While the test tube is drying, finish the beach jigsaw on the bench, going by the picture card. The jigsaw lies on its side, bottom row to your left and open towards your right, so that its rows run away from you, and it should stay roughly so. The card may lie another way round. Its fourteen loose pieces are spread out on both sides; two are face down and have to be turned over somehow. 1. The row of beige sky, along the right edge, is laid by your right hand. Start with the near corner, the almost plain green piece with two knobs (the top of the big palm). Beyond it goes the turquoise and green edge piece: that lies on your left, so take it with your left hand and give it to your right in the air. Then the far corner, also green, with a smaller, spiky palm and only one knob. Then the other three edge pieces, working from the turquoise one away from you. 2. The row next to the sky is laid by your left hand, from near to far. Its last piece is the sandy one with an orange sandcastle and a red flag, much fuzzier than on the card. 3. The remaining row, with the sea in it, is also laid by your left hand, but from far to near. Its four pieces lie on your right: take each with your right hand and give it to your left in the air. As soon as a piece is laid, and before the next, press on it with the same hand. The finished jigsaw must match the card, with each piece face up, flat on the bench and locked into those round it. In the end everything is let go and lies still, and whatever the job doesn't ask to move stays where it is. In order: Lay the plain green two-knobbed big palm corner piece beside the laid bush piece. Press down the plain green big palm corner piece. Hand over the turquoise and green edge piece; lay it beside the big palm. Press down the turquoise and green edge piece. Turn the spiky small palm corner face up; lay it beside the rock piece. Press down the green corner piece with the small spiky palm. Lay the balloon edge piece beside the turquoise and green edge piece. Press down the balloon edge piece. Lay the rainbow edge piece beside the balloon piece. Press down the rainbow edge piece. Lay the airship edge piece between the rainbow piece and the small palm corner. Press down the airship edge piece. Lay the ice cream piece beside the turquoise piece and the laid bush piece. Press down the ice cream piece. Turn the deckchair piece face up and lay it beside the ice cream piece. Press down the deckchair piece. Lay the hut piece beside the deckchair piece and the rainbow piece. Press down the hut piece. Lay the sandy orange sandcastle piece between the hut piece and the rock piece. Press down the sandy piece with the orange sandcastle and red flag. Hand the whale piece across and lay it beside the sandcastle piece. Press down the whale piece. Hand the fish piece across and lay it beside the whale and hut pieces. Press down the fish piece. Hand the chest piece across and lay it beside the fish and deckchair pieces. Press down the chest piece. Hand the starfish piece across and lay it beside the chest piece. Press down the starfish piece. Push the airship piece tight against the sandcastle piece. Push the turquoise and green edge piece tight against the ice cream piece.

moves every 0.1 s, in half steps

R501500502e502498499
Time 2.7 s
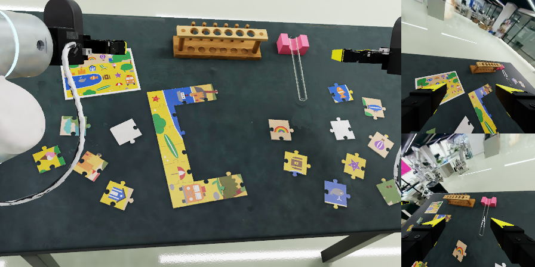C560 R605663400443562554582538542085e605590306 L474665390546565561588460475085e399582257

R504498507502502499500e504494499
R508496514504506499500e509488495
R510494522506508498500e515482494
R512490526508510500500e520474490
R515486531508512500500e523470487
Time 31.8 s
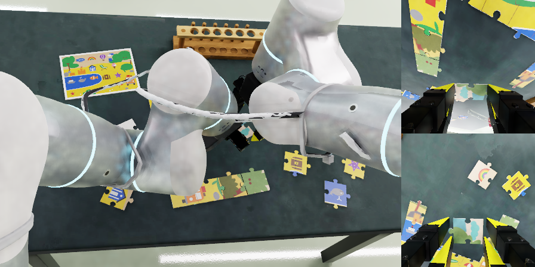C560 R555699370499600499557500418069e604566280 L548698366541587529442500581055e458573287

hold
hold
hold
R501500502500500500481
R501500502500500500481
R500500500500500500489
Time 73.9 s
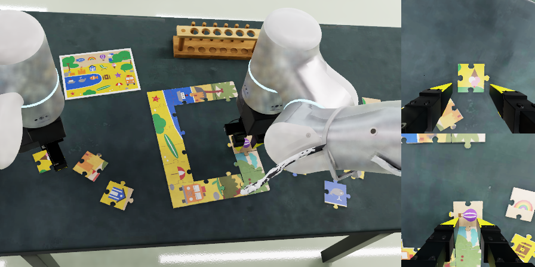C560 R557711363501600500597499524026e621571293 L450710350500600500453500588063e422564261

R491502527500500500485
R495508520500500500495
R498512509
R502514499
R501514498
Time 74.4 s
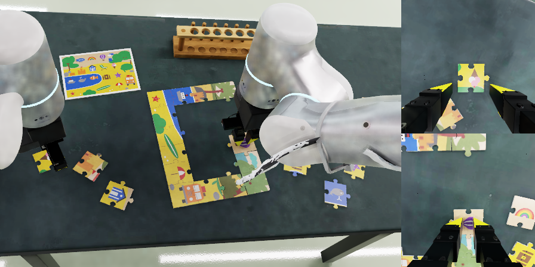C560 R556712366501600500597499524016e620573295 L450710350500600500453500588063e422564261

R503512497
R505512496
R503510497
R504508499
R504508499
R504508499
R504508499
R504508499
R504508499
R504508499
R504508499
R504508499
R501500504
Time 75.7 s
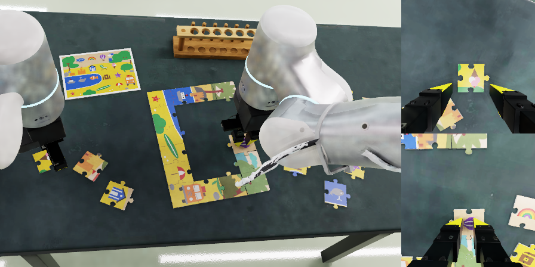C560 R556712366500600500597499524016e620573295 L450710350500600500453500588063e422564261

R496492509
R496480507
R495468506
R512464507501504502500
R529464513501508504500
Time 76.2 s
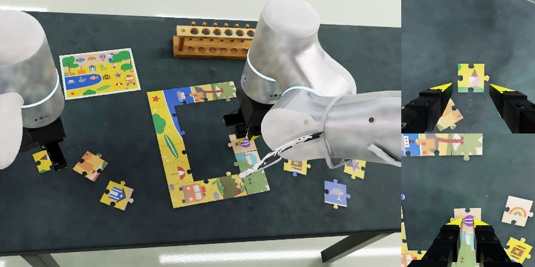C560 R558708367501600500597499523016e622571294 L450710350500600500453500588063e422564261

R568472520501516502500
R601480525500522500500
R605502526500522500540
R595524525500520500540
R570532513499514498535
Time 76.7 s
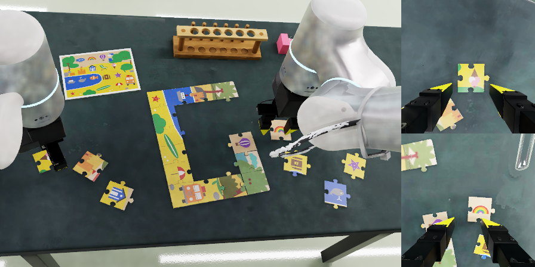C560 R577708372500600500600500507054e631569293 L450710350500600500453500588063e422564261

R548528507499510498516
R522514504500504500506
R507504502
hold
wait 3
R502502501500500500491
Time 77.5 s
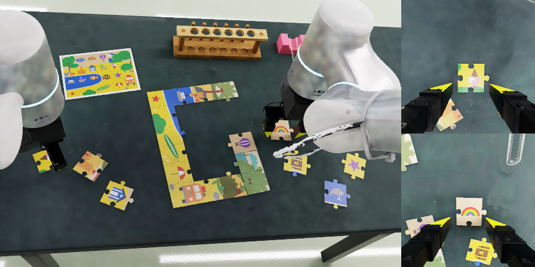C560 R581710373501600500600499504064e632570294 L450710350500600500453500588063e422564261

R505506503500500500491
R505508503501500502494
R504508501
R504510499
R502510499
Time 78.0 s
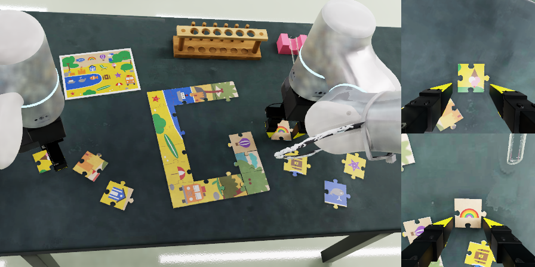C560 R582712373499600500600501504056e633570295 L450710350500600500453500588063e422564261

R502508499
R502508499
R502506499
R502504499
hold
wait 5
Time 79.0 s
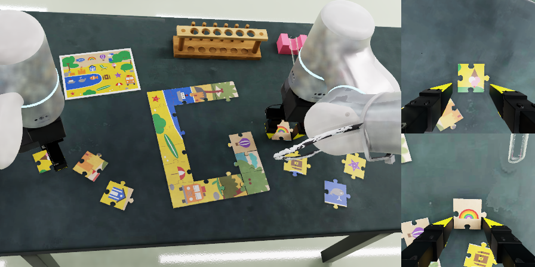C560 R582713373500600500600500504056e633571295 L450710350500600500453500588063e422564261

R500500500502500499489
R500500500502500499489
R499502498499500498493
R499500498499500498494
R498500499500500500494
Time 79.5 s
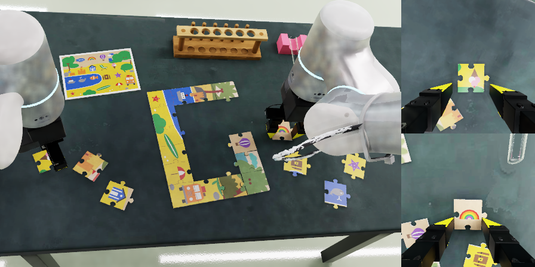C560 R582713373500600501600500504051e632571295 L450710350500600500453500588063e422564261

R498500499500500500504
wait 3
R499494502
R495486506
R495472506
R493460506
